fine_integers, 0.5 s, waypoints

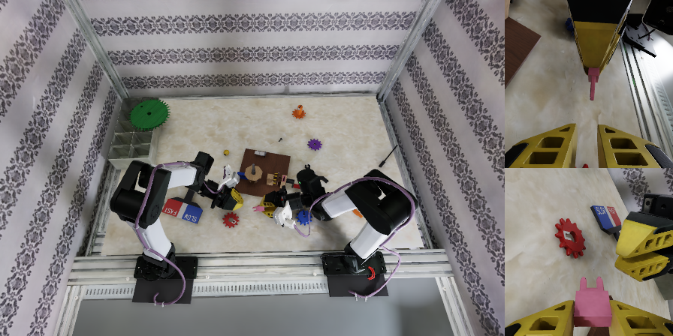R 181 -17 66, -4 94 -33, 53 30 79, 21. L 195 64 73, -30 -87 -39, -85 6 52, 12. Camera -177 22 957, 50 0 -87, -2 -100 -1
18087,-1656,6625,-6103,-22322,-15597,2095,19458,6439,7325,15919,-12052,4106,1172

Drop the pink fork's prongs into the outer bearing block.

23013,-172,8550,-8984,-22273,-13665,972,22708,8797,9553,16187,-11653,6131,1134
